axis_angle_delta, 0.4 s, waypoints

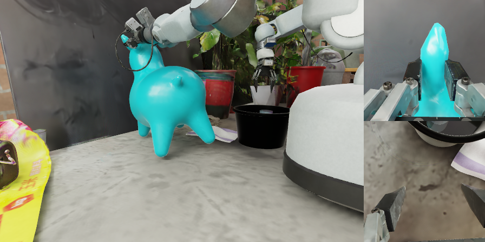R 354 -309 206, -18 26 -95, 72 69 5, 70. L 753 208 424, 100 -6 -7, 0 -78 63, 22. Camera -193 794 295, 70 -69 -20, -70 -71 0

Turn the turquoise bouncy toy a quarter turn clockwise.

right position: 0.0 0.0 0.0; gripper: 7.1
left position: 0.7 -2.3 -0.7; rotation: 0.11 0.06 -0.99 16.1; gripper: 0.0
